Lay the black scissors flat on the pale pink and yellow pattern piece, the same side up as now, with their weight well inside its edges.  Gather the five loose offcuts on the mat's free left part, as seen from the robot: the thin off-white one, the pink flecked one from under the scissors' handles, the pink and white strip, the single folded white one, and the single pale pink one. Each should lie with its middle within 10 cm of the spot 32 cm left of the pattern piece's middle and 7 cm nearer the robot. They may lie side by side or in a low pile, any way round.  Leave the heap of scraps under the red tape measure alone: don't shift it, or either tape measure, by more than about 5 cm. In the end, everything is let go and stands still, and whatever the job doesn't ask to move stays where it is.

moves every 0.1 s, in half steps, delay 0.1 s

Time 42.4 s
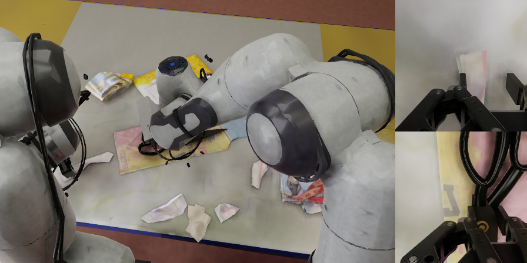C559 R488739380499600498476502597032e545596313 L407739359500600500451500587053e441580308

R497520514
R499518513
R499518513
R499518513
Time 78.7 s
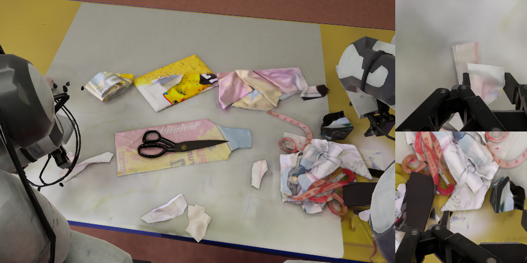C559 R606690369500600500482500598089e569573267 L405731361503600500447501585045e438576298

L464530523499504507490
L469528523500504506490
L469528523
L471526522
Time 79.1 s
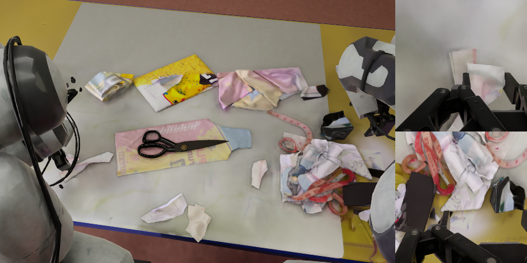C559 R606690369500600500482500598089e569573267 L405735361502600500448501585045e439578303

L471526522
L471526522
L471522522
L472518520
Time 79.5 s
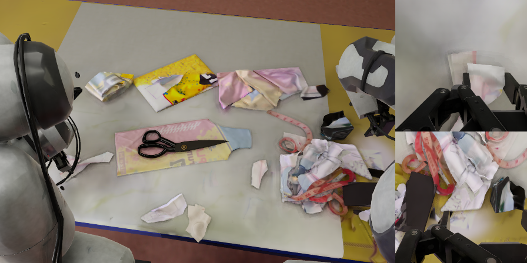C559 R606690369500600500482500598089e569573267 L404737361501600500448501585045e440579306

L473514522500502503514
L475510520500502503514
L476510522500502503514
L476510522500502503511
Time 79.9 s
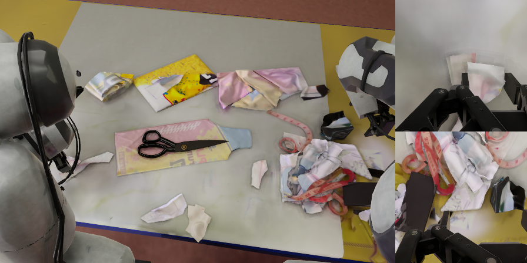C559 R606690369500600500482500598089e569573267 L403737362501600500448501585059e440580308

L478510517
L485510510
L492506506
hold
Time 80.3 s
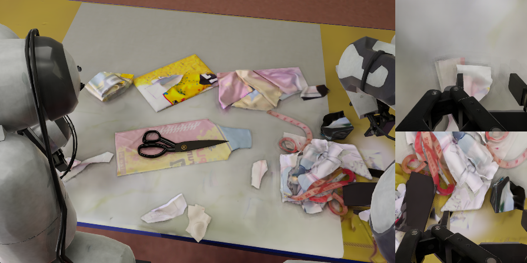C559 R606690369500600500482500598089e569573267 L401738364500600500448500586059e440581310

hold
L504496499
L506494497
L506494497
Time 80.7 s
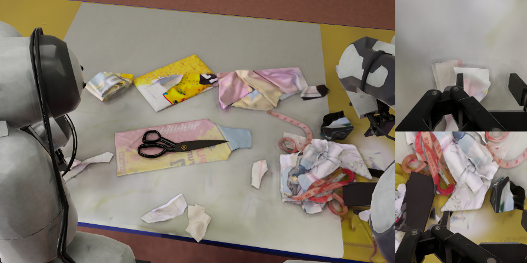C559 R606690369500600500482500598089e569573267 L400739364499600499449500586059e441581312

L506494497
L506494497
L506494497
L506494497
L506494497
L506478497
L506462497501496499500
L518438498501494499500
L534420499501488499500
L564424500501486496520
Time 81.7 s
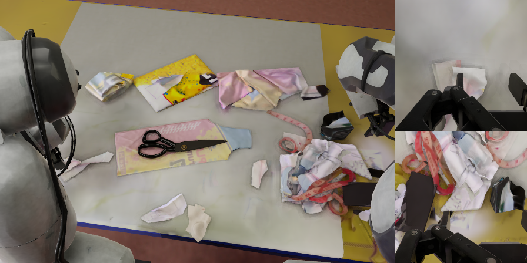C559 R606690369500600500482500598089e569573267 L399735364498600499448500585059e440580307

L586434503503484494520
L602456501503486494520
L603472503503488497507
L603484503500488500500
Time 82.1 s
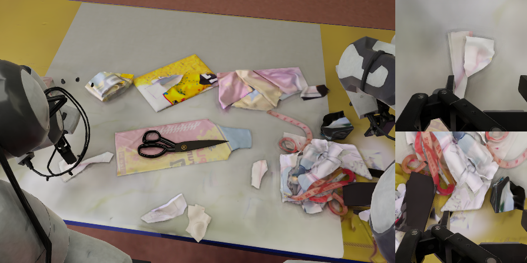C559 R606690369500600500482500598089e569573267 L410726365500600500443500582079e437575293

L602490504499488501500
L599492507499488501500
L596492507499488501500
L595490506499486501500
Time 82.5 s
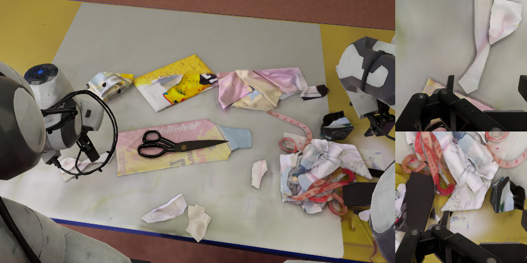C559 R606690369500600500482500598089e569573267 L427725366501600501438500578079e438574289

L595490503499486501500
L598490500499486501500
L598492497499486501500
L596494496497486503500
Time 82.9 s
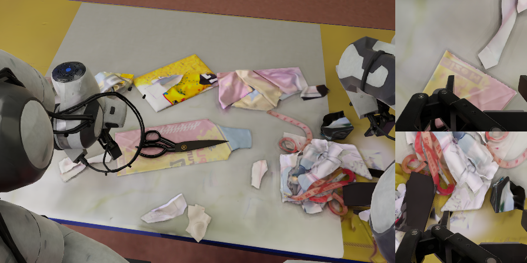C559 R606690369500600500482500598089e569573267 L442724367501600501433500575079e440574288

L597494494497486503500
L597496494499486501500
L597496494499486501500
L599498493499486501500
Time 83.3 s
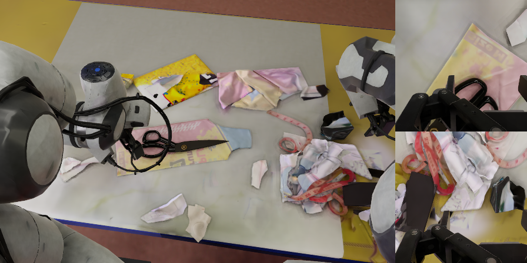C559 R606690369500600500482500598089e569573267 L454724366500600501430500571079e443574288

L600500494499486501500
L600502494497486500500
L602504496497486500500
L602506498497486503500
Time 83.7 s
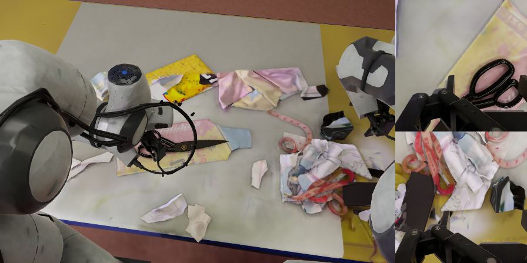C559 R606690369500600500482500598089e569573267 L470723364501600501426500568079e446574288

L602510498497486503500
L602516498496486504500
L602522498496488504500
L602526498494488506500
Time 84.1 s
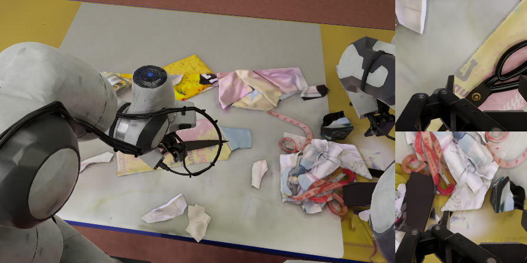C559 R606690369500600500482500598089e569573267 L483722363502600502424500565079e448574288

L602528498493488504500
L605530498493486504500
L605530498493486504500
L606530497494486506500
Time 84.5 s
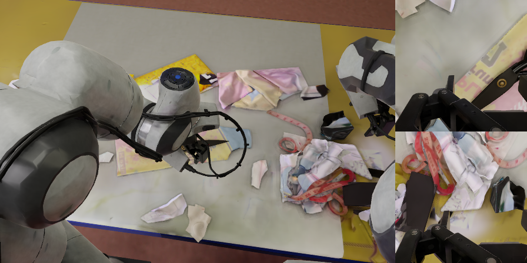C559 R606690369500600500482500598089e569573267 L496723362502600502421500561079e454575291

L606530494494486506500
L607532493496486504500
L607532493496486504500
L609532491496486504500
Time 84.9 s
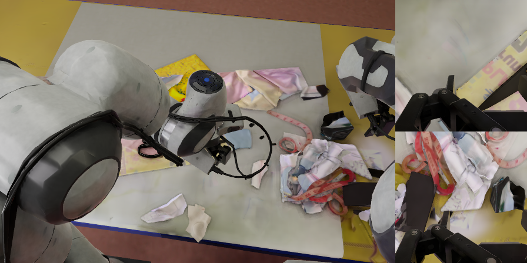C559 R606690369500600500482500598089e569573267 L511723360502600502418500558079e460576294

L609534491494486506500
L609534491494486506500
L609534491494486506500
L609536491494486506500
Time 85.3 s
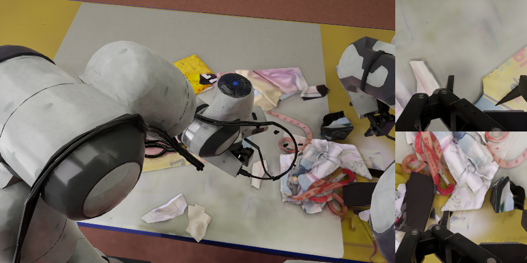C559 R606690369500600500482500598089e569573267 L525724358502600502416501553079e466578296

L609538491494486506500
L607546490496486504500
L600552491496486504500
L576552493494488506500
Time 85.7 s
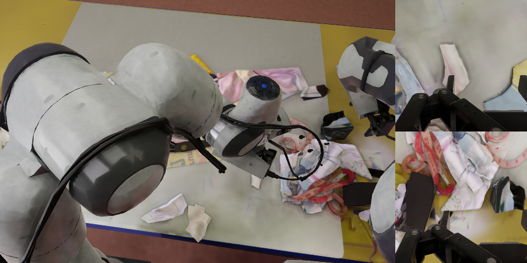C559 R606690369500600500482500598089e569573267 L541725357503600502413502549079e473582300

L555562495496490507500
L538568498496492507500
L528570497497494506500
L521560498497494506500
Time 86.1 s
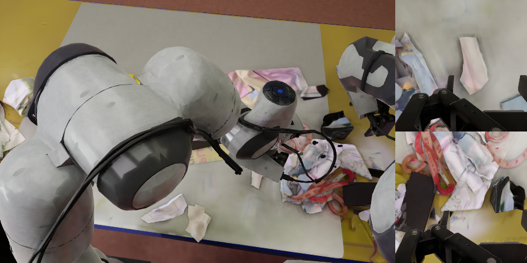C559 R606690369500600500482500598089e569573267 L546730356501600500412501547079e479585303

L520556500499494504500
L520554500
L520552500
L518554498
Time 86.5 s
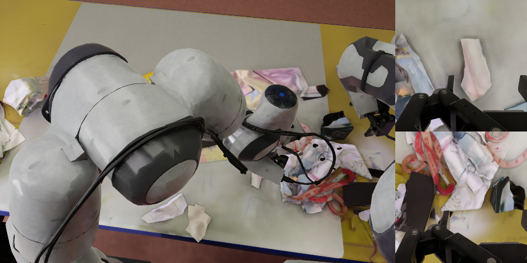C559 R606690369500600500482500598089e569573267 L546733356500600500411501546079e481587304

L518552498
L518552498
L518552498
L518546498
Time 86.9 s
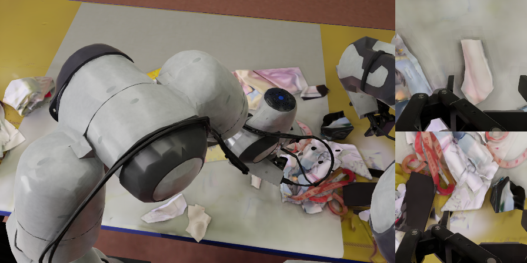C559 R606690369500600500482500598089e569573267 L546737356500600500411501546079e483589306

L517542497
L517536497
L517534497
L517532497
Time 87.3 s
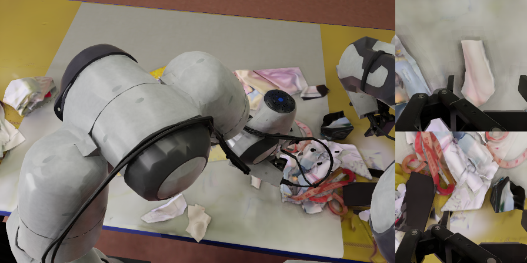C559 R606690369500600500482500598089e569573267 L546738356500600499411500546079e484589306

L517532497
L514530497
L508524500
L503514503
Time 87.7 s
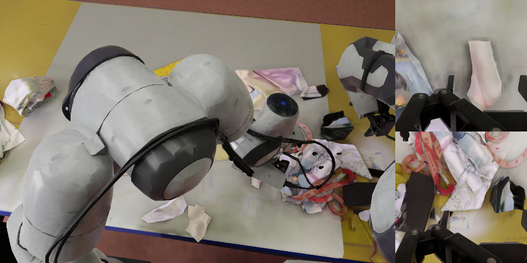C559 R606690369500600500482500598089e569573267 L549741355500600499410500544079e486591307

L497504506
L494494506
L493490504
L494490500
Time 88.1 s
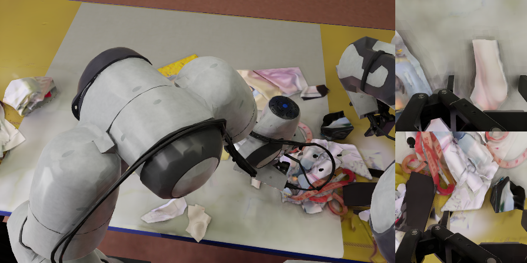C559 R606690369500600500482500598089e569573267 L549743356499600500410500544079e487593308

L496492499
L496492496
L496492496
L496492496
L496492496
L496492496
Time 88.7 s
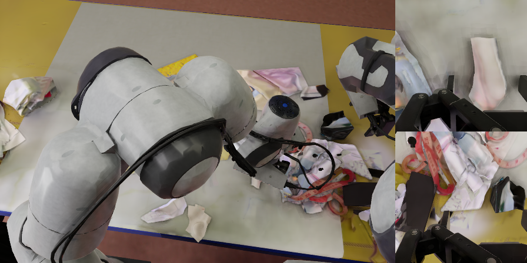C559 R606690369500600500482500598089e569573267 L549743357500600500410500545079e487593308

L494494494
L494498494
L494500494
L496500496
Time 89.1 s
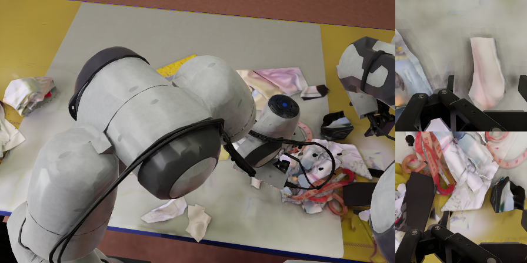C559 R606690369500600500482500598089e569573267 L549742356500600500410500545079e487592308

hold
hold
hold
hold
L501500501500500500460
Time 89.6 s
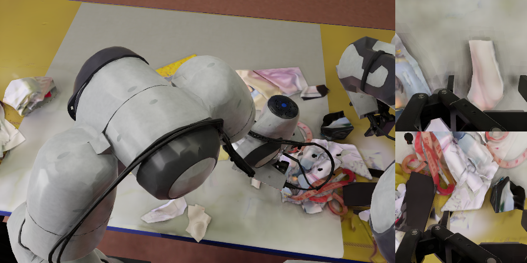C559 R606690369500600500482500598089e569573267 L548742356500600500410500545079e487592308

L501500501500500500460
L501500501500500500460
L501500501500500500460
L501500501500500500460
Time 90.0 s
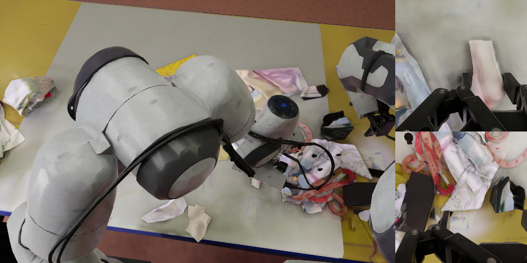C559 R606690369500600500482500598089e569573267 L548741356500600500410500544044e486592308

L500504497500500500460
L500504497500500500460
L500504497500500500460
hold
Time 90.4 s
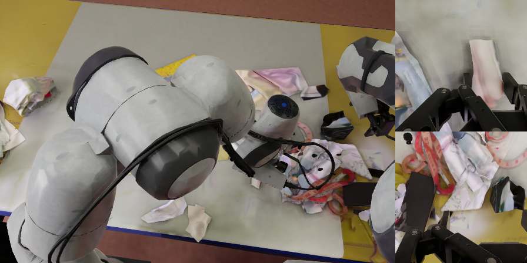C559 R606690369500600500482500598089e569573267 L548741356500600500410500544043e486592307

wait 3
L501486501500502500490
L501470501500504500490
L490444504500508500490
L479420505500510500490
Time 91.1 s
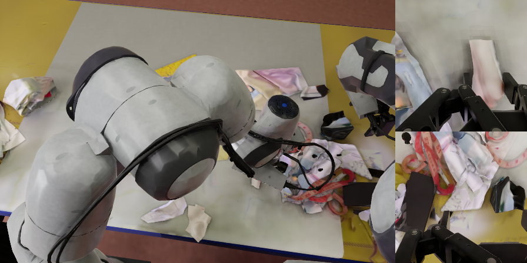C559 R606690369500600500482500598089e569573267 L548741356500600500411499545043e486591307

L451418508499514499490
L424424510499516499490
L400446512499516499490
L390466513497514500490
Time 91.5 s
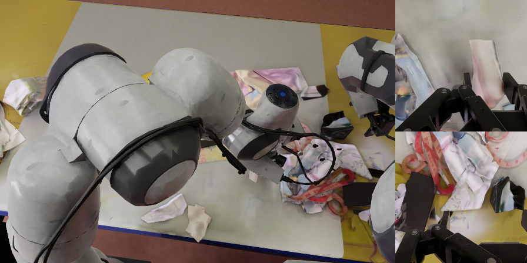C559 R606690369500600500482500598089e569573267 L544731357500600501413499549043e479586304

L388478512497514500490
L394482512499514499490
L398482513500514497490
L401480516501514496490
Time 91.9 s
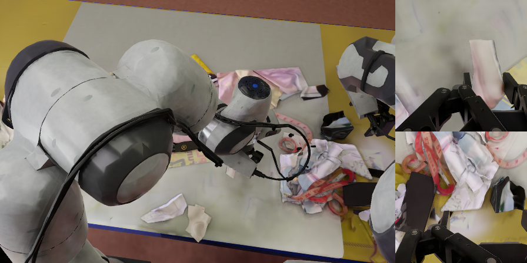C559 R606690369500600500482500598089e569573267 L528729359498600499415498553043e471582301

L403478517501514496490
L403478517503514494490
L403478517503514494490
L403478517503514494490
